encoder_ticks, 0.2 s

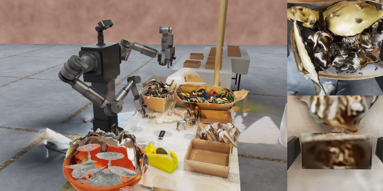R joints 136 -111 -148 -82 15 108 53, 313 72 18, 34 8 -94, 23 -97 0, 68. L joints -156 -61 127 -115 -83 134 -72, 423 407 350, 1 0 -100, -1 -100 0, 80. Camera 949 -1675 859, -32 88 -34, 94 34 0
3601,788,368,1121,2219,3279,2648,68,278,1355,3497,742,1103,3571,1232,80

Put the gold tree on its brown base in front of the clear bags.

3607,784,375,1115,2221,3293,2646,80,278,1355,3497,742,1103,3571,1232,80
